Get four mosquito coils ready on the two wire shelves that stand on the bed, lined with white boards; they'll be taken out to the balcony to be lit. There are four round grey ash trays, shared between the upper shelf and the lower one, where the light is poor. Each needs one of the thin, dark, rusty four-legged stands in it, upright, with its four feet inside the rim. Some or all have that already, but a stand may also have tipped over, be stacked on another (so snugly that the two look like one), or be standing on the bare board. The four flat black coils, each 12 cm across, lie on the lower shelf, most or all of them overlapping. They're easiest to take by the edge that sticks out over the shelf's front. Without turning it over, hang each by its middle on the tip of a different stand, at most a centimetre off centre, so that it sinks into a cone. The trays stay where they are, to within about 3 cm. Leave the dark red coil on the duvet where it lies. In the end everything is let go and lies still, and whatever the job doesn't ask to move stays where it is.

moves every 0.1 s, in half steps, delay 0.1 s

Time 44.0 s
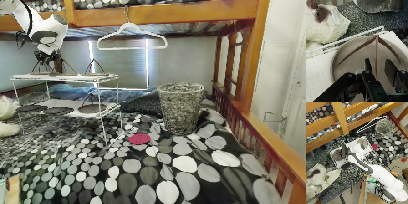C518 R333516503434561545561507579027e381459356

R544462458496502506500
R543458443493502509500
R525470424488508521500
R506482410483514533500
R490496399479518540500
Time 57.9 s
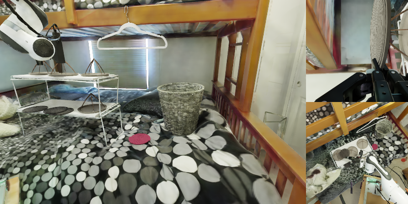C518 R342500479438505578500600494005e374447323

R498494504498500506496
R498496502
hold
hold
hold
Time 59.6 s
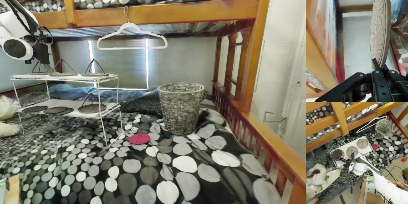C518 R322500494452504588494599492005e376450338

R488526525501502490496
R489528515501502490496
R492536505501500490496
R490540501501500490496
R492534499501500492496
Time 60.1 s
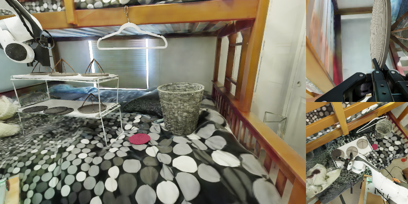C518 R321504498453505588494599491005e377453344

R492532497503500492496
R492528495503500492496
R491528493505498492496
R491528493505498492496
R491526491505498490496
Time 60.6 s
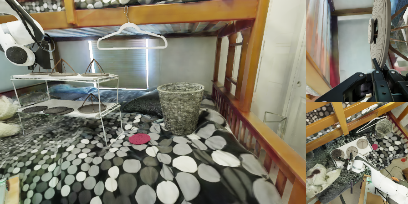C518 R320508499454506588494599490005e378453346

R493526491505498490496
R493526489507498493496
R493522489507498493496
R495518490505500492496
R497514490505500492496
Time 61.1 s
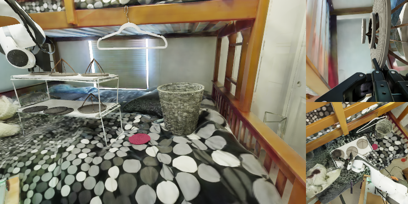C518 R320511499454506588494599490005e378454347

R497510490505500492496
R497510490505498490496
R495510490505498490496
R497508490505498492496
R497504492504500496496
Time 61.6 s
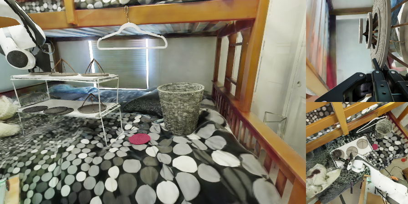C518 R320512499454507588496599491005e378454348

R501500492
R502498494
R502494494
R502494496
R502494496
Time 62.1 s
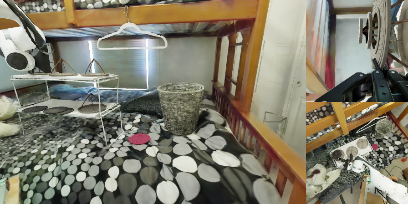C518 R319513498454506588498600492005e378454347

hold
hold
hold
hold
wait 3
R500500502498500500520
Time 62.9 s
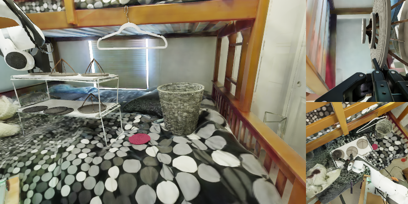C518 R320512497454506589498600492005e378454346

R500500502498500500520
R500500502498500500519
R500500502498500500509
hold
hold
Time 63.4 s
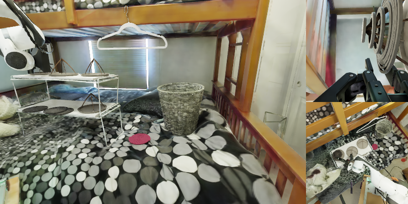C518 R320512497454506589498600492024e378454346

hold
hold
hold
hold
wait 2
R510496475
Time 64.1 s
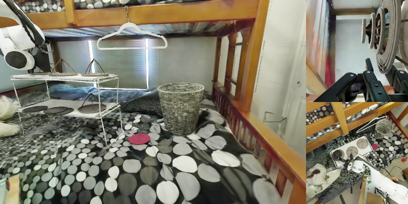C518 R320512497454506589498600492024e378453346

R524492448
R524494448
R530490426502496498500
R532488408504492498500
R530490404506490499500
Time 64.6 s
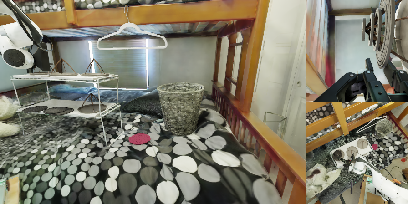C518 R322511492454508588498599490024e376451340

R529494392508486499500
R526500386510482497500
R522506377510478497500
R518506401508482499500
R516518401506484499505
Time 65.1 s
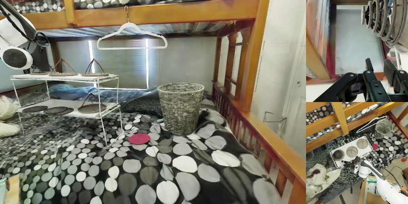C518 R326510478447506585501600493024e373448326

R514528401506482499505
R515538399506482499500
R518554403506484501506
R520566411506488501506
R521574417506490502505
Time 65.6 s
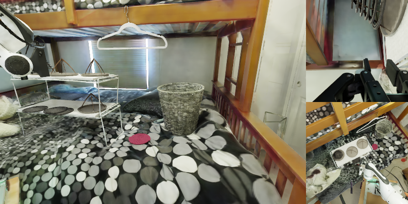C518 R329517464441506580502600494033e370447316

R515554437506492501500
R517556443508494499507
R519560447508496499507
R521570444508496499505
R520558454508498499500
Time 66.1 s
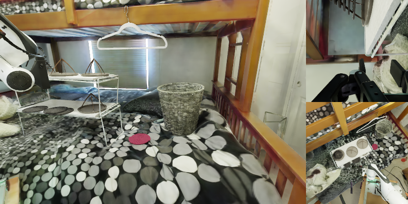C518 R332529454438506579501600493043e371447315

R523564460508502499515
R525568464508506501515
R527578464510510503515
R522564472510508503507
R524562476508512503519
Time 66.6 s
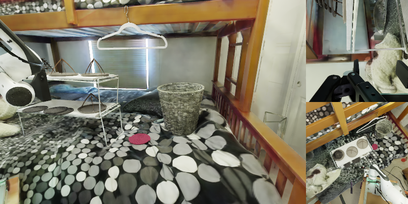C518 R335542447440507580502600493057e372447319

R526556482508514503519
R525550484508514503518
R523544484508512503509
R521538488510512501500
R519528490510510501500
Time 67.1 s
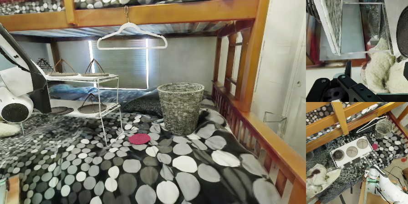C518 R338553444445506583499600492077e375448326

R517522491510510501505
R517518491508510499505
R517516491508508499500
R517514491508508499500
R517512491508508499500
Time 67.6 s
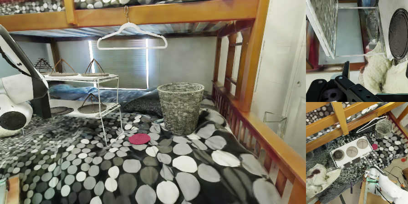C518 R339558443447506585498600492082e377448331

R517512491508508499500
R515506493508508499500
R515502493510506499500
R512498495510506499500
R512496495510504499500
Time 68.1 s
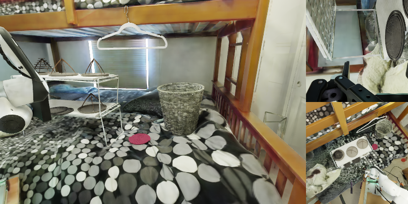C518 R340560443449506586498600492082e378449333

R513496493508504499500
R513496493508504499500
R511498493506504499500
R506500495
hold
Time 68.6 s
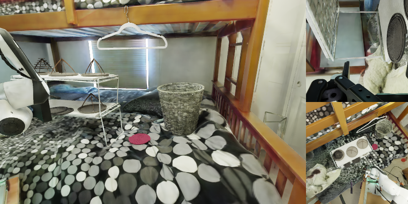C518 R341560442450503587498600495082e378449334

hold
hold
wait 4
R489526509500500500490
R481554516500500500490
R472578526500500500491
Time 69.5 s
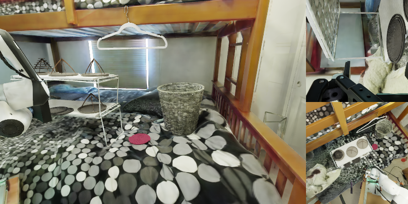C518 R341560442451503587499600496076e379450336

R464592541498500500488
R459596555498500502488
R465580553498500502488
R463560559500500502486
R465544559500500500488
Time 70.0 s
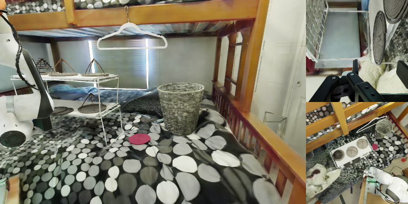C518 R337573446451503587498600496058e386457353

R465528555500498500491
R466518549500498498490e513530539
R468514541498498498491e512524529
R473514536496498498491
R479514530
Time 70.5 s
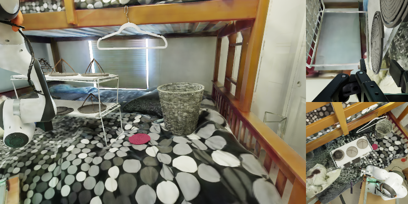C518 R332576454451500587497600498039e389463361

R484514527494498498500
R488516519494498496500
R488514519494498496500
R486514521
R486514519e515514513
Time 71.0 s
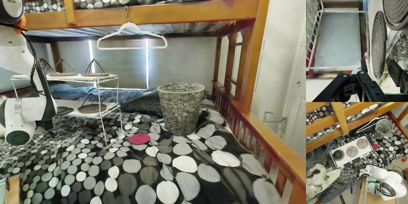C518 R330576458451501587497600498038e389464363

R487514515e515514513
R491516511
R495516510
R495516508
R494514505
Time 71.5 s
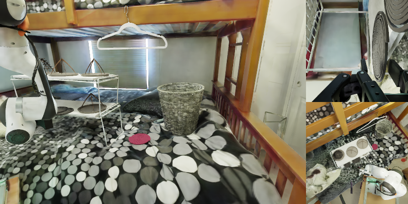C518 R330576459451501587497600497038e391465364

R494510505
R494506503
R496504502
hold
hold
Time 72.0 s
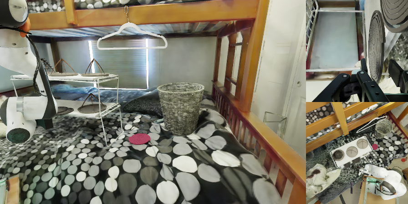C518 R329578460451503587499600495038e391466364

hold
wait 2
R500498498502500500462
R500498498502500500462
R500498498502500500465
R500498498502500502474
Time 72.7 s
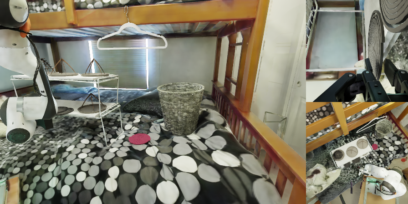C518 R329578460451504587499600495017e391466365

R500498498502500502483
R500498498502500502492
hold
hold
hold
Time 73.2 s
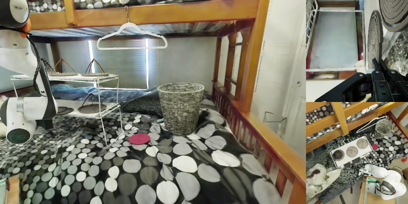C518 R328578460451503587499600495005e391466365

hold
hold
hold
hold
R507470485500496498496
R512442471498492496496
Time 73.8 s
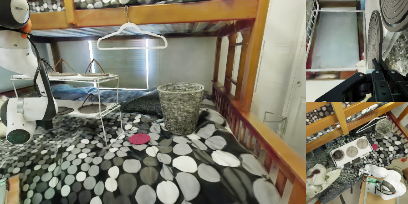C518 R328578460451502587498600496005e391465364

R525410442499484494496
R537388419497478494496
R553376400495474492496
R565372393493472491496
R577372394493474491496
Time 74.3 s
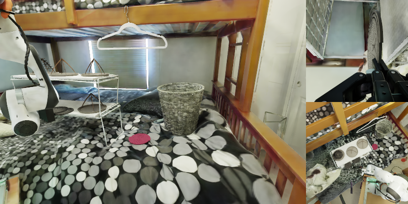C518 R333564452441500580500600499005e387456349

R585372399493476493496
R590368411494482496496
R589364421494486498496
R586360437496494500496
R584356451496500500496
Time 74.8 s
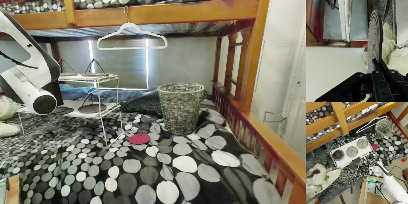C518 R349543438429504570504600498005e373447320

R583356471496508502496
R581358487496512502496
R583362511498516502496
R586366531498520502496
R590376556496524504496
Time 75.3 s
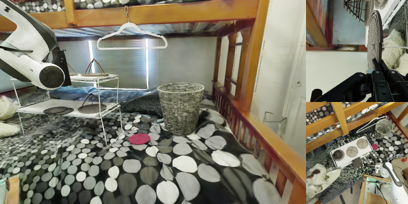C518 R365520435432504573504600498005e361449301

R594386574494526503496
R582412577494524505496
R568434572493520507496
R555456565493516509496
R545468558495514510496
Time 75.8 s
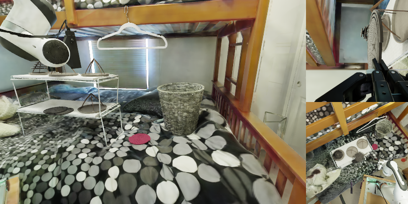C518 R379504444442505581504600496005e359450299

R538474553495514510496
R530474547497512510496
R525474542497512510496
R523474540497510510496
R523474538497510508496
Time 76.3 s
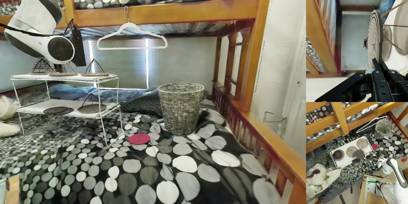C518 R383502449445505584502600495005e362449302

R523474538497510508496
R523476538497510508496
R519476536497510510496
R515478531497510508496
R512480527497508508496e512498505
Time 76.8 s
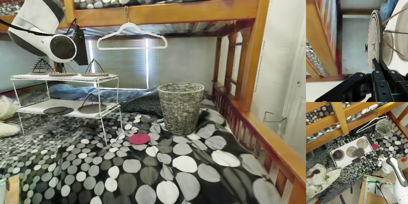C518 R386501452447505585500600495005e363448304

R510480523497508508496e510498503
R508480521497506508496
R506480521497506508496
R504482518499504506496
R503488512
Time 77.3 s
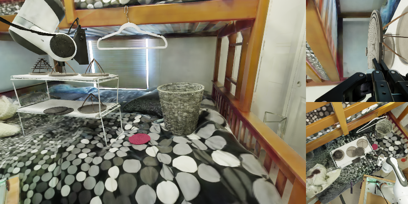C518 R387500454449505586499600494005e364448305

R501494506
hold
hold
hold
hold
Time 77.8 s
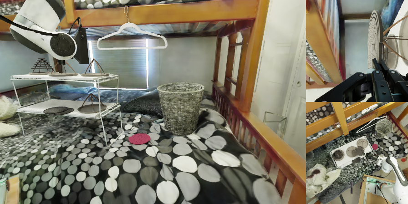C518 R387499455450504586497600493005e365448305

hold
R480504522500506498496
R462506545500510498496
R451508556500512498496
R440512567501512494496
R443514575501514494496
R456512569501512492496
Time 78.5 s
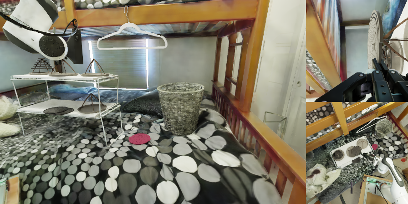C518 R380499463456504590494600493005e364448307

R462514567503510492496
R468516568503510492496
R481520557502508494496
R488522545502504494496
R497526530502502494496
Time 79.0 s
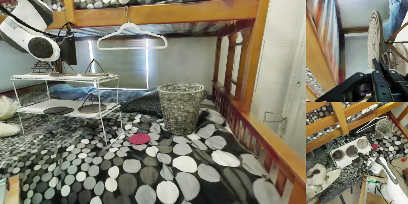C518 R372501473461505592494600493005e367447313

R504526518502502494496
R505534510503502492496
R501534506503502492496
R500528502503500492496
R500528500503500492496
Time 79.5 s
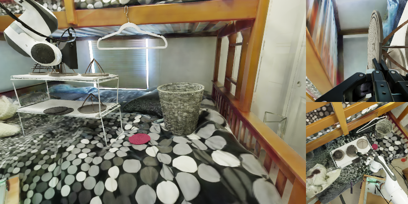C518 R372506476462505592494600492005e370447317

R500524498503500492496
R500524496505500492496
R500526496504500494496
R501522494504500494496
R501522492504500494496
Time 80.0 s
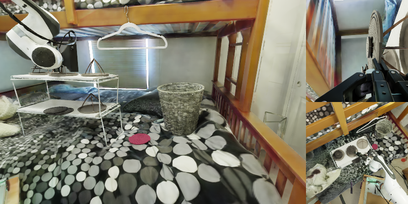C518 R372510477463506593494599491005e371447319

R501522492504498494496
R499516492504498494496
R499512492506498495496
R499506492506498495496
R499504492506498495496
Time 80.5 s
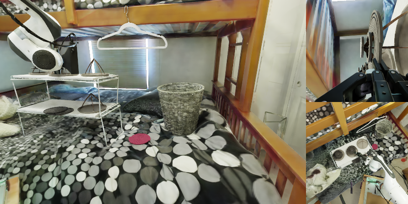C518 R372512477463506593494599491005e372447321

R499504492506498495496
R499504492506498495496
R501504492504498494496
R503502492
R504500494
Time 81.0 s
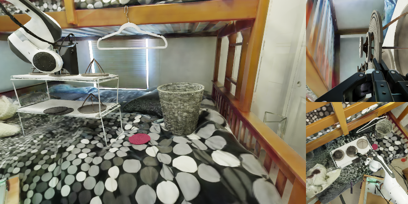C518 R371513476462505592496600493005e372447321

R502498496
R500496496
R500496498
R500496498
R500496498
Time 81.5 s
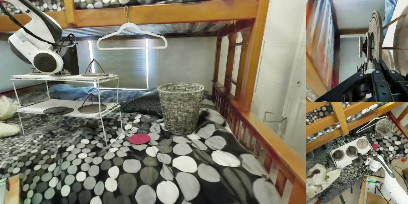C518 R372513476462505592497600494005e372447321

R498498498
hold
hold
hold
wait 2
R500502500500500500520
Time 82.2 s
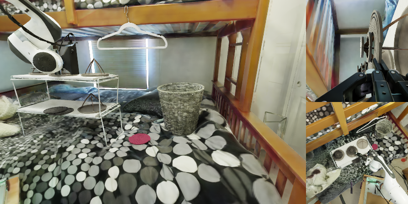C518 R372512476462505592497600494005e371447320

R500502500500500500520
R500502500500500500519
R500500500500500500509
hold
hold
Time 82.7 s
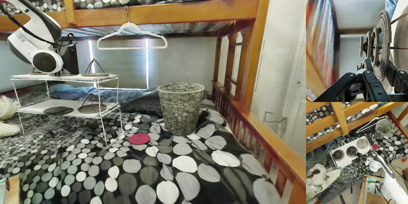C518 R372513476462505592497600494024e371447320

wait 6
R510496475
R522492448
R529490420
R529486400502496500500
R520486407
R512500405502490498500
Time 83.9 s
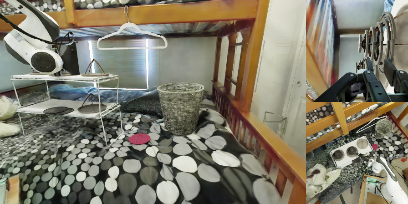C518 R376512467462505592499600494024e367447314

R504514402504486498500
R501522412504486498500
R503544422502486500510
R502560434502486500510
R503568444502486498508
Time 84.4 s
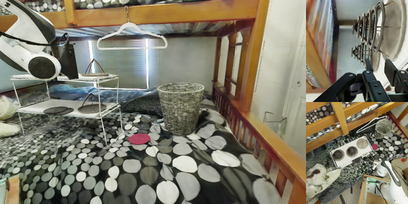C518 R377516452456505590501600495030e362448305

R504578454504486498508
R505584464504486498507
R507592470504486500506
R507568485504490500500
R511572491504490502515
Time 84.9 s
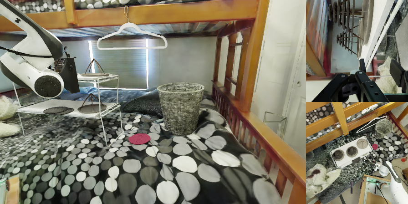C518 R377531443449505586502600495042e366448309

R511576493504490502515
R511586491504488502513
R512568495504492502500
R514566499504492502520
R512558505504492502520
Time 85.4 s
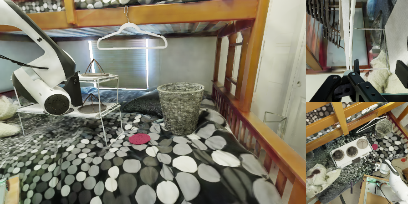C518 R377544439444505583500600494058e376447320

R511554507506492502518
R513548511506492502509
R513544511506494501500
R513534513504494500500
R511528511504496500505
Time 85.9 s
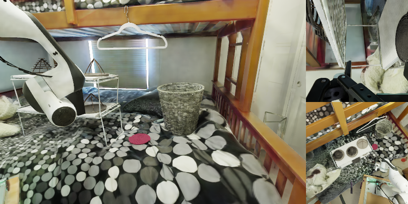C518 R378553437442504581499600494077e385448328

R511524511504496500505
R509522509506496501500
R509522509506496501500
R511524509506496501500
R511520509504496500500
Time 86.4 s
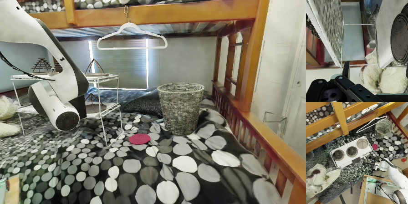C518 R378557437440504580498600494082e390449332

R509516509504496498500
R509510509504496498500
R507506509506498499500
R507504509506498499500
R507504507
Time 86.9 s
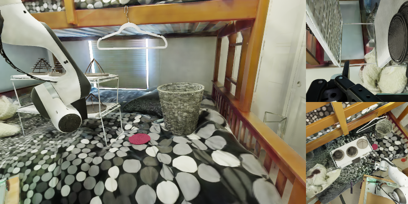C518 R379558438440504580498600494082e393450334

R507506507
R505506506
R502504504
hold
hold
